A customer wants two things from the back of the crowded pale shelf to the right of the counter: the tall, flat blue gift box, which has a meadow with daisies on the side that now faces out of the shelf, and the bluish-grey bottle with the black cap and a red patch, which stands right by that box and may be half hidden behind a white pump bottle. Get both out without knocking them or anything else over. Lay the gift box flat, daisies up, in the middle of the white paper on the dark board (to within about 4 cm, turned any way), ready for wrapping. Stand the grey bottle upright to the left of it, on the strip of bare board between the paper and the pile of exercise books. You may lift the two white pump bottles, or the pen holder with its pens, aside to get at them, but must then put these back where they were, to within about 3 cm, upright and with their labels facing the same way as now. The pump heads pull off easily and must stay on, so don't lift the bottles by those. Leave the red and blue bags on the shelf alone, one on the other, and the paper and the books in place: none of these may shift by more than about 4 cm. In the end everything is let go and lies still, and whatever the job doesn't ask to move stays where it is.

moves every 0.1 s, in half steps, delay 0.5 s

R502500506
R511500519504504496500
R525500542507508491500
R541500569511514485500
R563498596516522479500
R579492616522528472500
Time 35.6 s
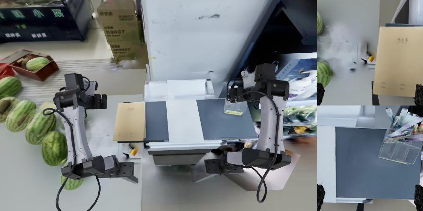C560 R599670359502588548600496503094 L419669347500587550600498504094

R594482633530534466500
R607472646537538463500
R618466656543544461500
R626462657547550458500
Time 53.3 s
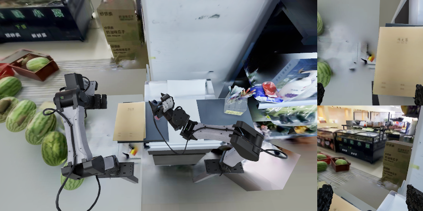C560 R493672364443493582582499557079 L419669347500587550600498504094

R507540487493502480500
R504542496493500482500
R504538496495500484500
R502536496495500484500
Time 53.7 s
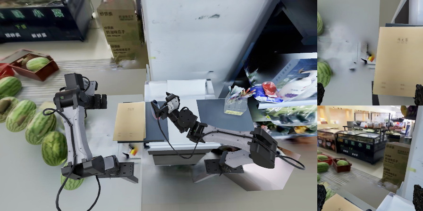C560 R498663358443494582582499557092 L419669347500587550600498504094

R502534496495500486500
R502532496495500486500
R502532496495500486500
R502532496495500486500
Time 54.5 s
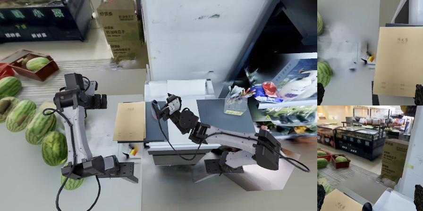C560 R499664356444497582583498556094 L419669347500587550600498504094

R502528494497498488500
R502526494497498488500
R502528494497498488500
R502528494497498488500
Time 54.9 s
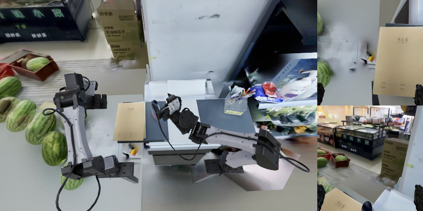C560 R499665357444498583583497556094 L419669347500587550600498504094

R502526494497498488500
R502528494497498488500
R502528494497498488500
R502528494495498488500
R502528494495498488500
R502528494495498488500
R502526494497498488500
R502526494497498490500
R502524494497498490500
R502522494497498490500
R502522494497498490500
R502522494497498492500
R502520494497498492500
R502520494497498492500
R504518502497500492500
R512516521497508492500
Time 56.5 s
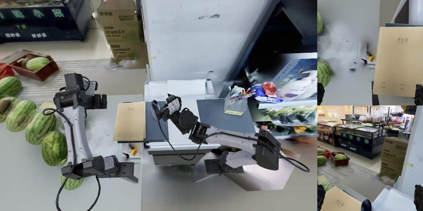C560 R499665357444499583583497556094 L419669347500587550600498504094

R524514552497518492500
R541510589495528490500
R560506630495542490500
R576512657493550488500
R599520673491558487500
R630526685487564487500
R662526689487570489500
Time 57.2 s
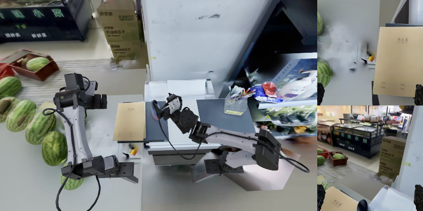C560 R501665360447499585585497553094 L419669347500587550600498504094

R694530688485576489500
R726538678485578491500
R755544662483580491500
R678546601483556493500
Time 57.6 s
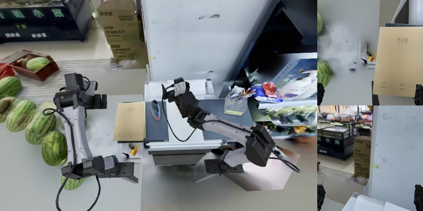C560 R516662385472499596596496528094 L419669347500587550600498504094

R691548586484556495500
R716550574484560497500
R780554576484572499500
R724560548482558499500
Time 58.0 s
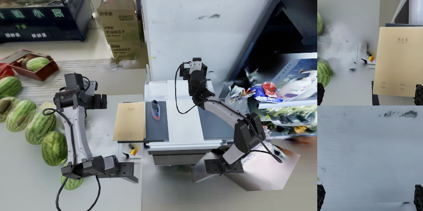C560 R551660415514501599599495486094 L419669347500587550600498504094

R720566522482556499500
R715564506482554501500
R754564495484560503500
R703566485484550503500
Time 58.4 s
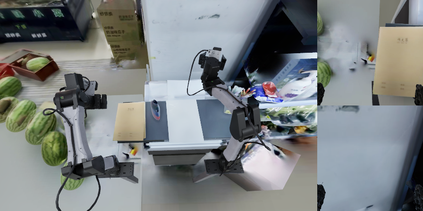C560 R587661429546503589589493455094 L419669347500587550600498504094

R694572468482548503500
R670570463484542505500
R673566459486542505500
R676570443484544505500
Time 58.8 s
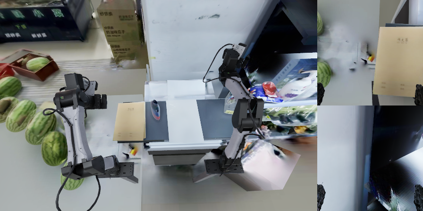C560 R626663432571504570570492429094 L419669347500587550600498504094

R644570445484536507500
R586564470486524507500
R538556493488512507500
R509552507490504507500
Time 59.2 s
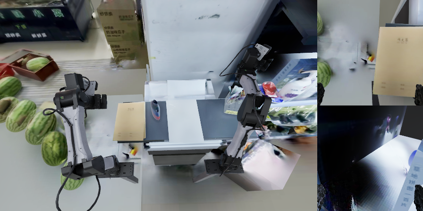C560 R659667425587506549549491413094 L419669347500587550600498504094

R503552510488502507500
R503552510488502507500
R503552510488502507500
R503550510490502507500
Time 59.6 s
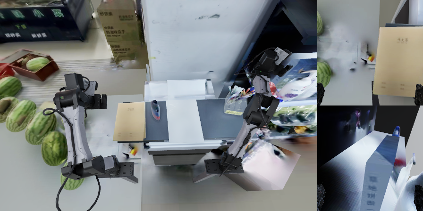C560 R682669415595507531531489406094 L419669347500587550600498504094

R503550510490502507500
R503550510490502505500
R503550510490502505500
R503550510490502505500
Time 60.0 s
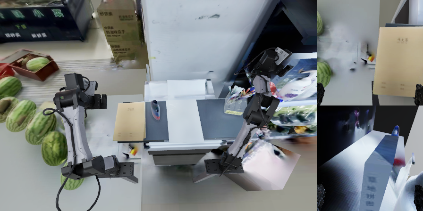C560 R682670415595507530531489406094 L419669347500587550600498504094

R503550510490502505500
R503550510490502505500
R503550510490502505500
R503546510490500505500
R500530506492500505500
R498512502
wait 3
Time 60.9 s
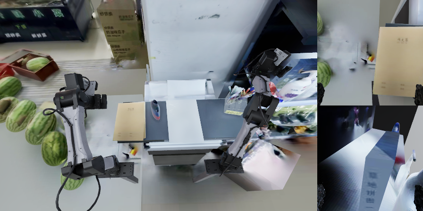C560 R683673415595508529530487406094 L419669347500587550600498504094

hold
hold
hold
hold
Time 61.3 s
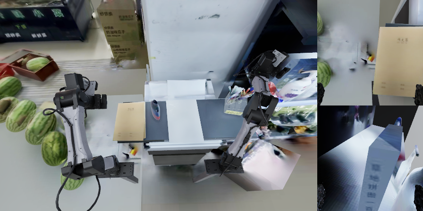C560 R683676416595510529530485406094 L419669347500587550600498504094

hold
hold
R506500500504502498500
R512500501
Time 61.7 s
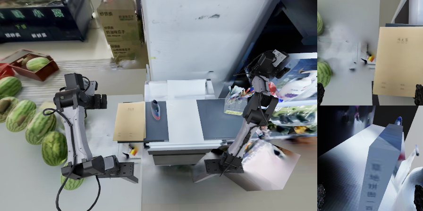C560 R683676416595511529531485406094 L419669347500587550600498504094

R528504500510508495488
R542506501514512495488
R558510500518516493484
R574510495519520491490
R583504488521522488490
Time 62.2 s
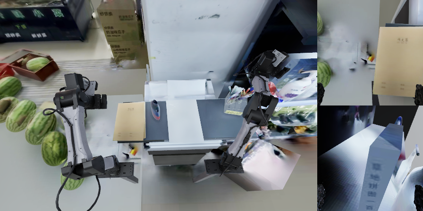C560 R682676416595511529531485406094 L419669347500587550600498504094

R585498486523522488495
R573496489519520491495
R566494491517516491500
R551494490514512493500
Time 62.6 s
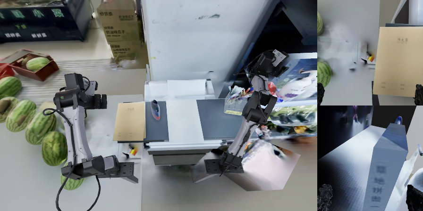C560 R686678418596509526527488404075 L419669347500587550600498504094

R545500491508508495500
R537504489506506498500
R533506492
R525512492500502500460
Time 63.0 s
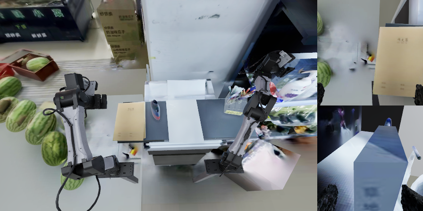C560 R697679418599503517517496402067 L419669347500587550600498504094

R520518493496502502460
R516522495494500502460
R512522501496498502465
R512522501496496502467
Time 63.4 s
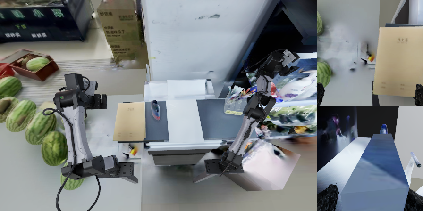C560 R702677418599499513514501401066 L419669347500587550600498504094

R512522503496496502467
R512522503496496502467
R512516501
R510508501498496500490
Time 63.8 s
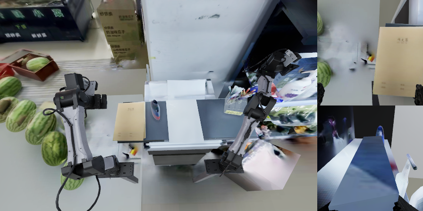C560 R703676416599498511511502401034 L419669347500587550600498504094

R508492501504496498490
R506476500508494495490
R502456500514494493490
R500440498519494491490
R498424498525494486490
R494408496529494484490
R492394495535494479490
R491384493538494477490
R489378491542494475490
R485372489544492475490
R474378496542492475490
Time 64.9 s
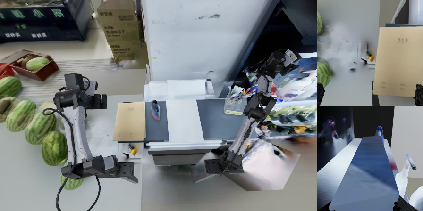C560 R703675416599498510511503401034 L419669347500587550600498504094

R464386503540490477490
R447390514539488479490
R434396523537486481490
R426404528533486484490
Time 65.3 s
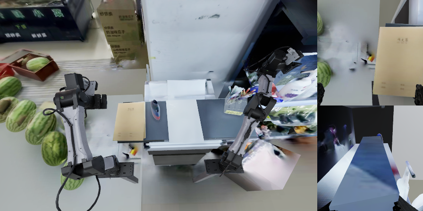C560 R703670416599494510511508401034 L419669347500587550600498504094

R424410526533486486490
R423412520531490488490
R425416514531492488490
R422420506531498490490
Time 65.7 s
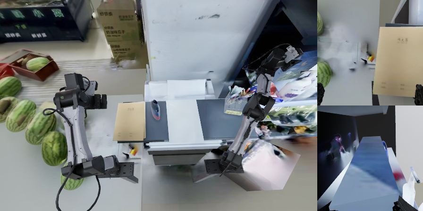C560 R699666419599490512514514402034 L419669347500587550600498504094

R418422502531500492490
R413426496530504496490
R411432495528504498490
R411434491528506498490
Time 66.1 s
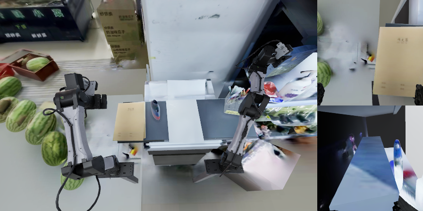C560 R688665427598490519520515403034 L419669347500587550600498504094

R415436486526506498490
R416438480526508500490
R422440478526508500490
R446440476524506500490
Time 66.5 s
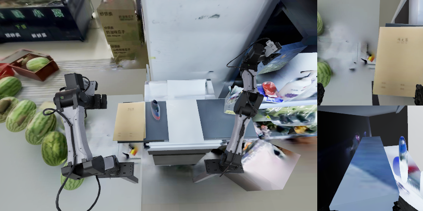C560 R674665432598490519520518404034 L419669347500587550600498504094

R456440475522506500490
R466442474520504499490
R468440476520504499490
R474440476520502499490
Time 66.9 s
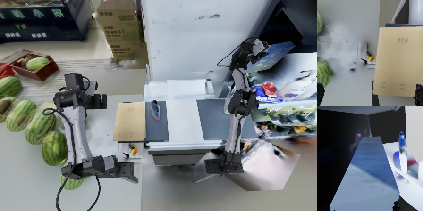C560 R659665434598492516518520404034 L419669347500587550600498504094

R476442480518500499490
R479442484518498499490
R481442483518498499490
R483442483518498499490
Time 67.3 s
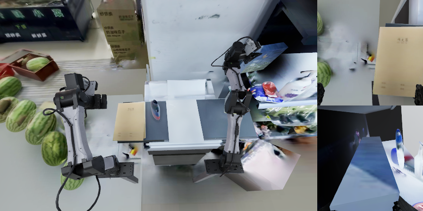C560 R650666433599493513514521403034 L419669347500587550600498504094

R483442483518498499490
R481442485518498499490
R483442485516496499490
R489440485518496497490
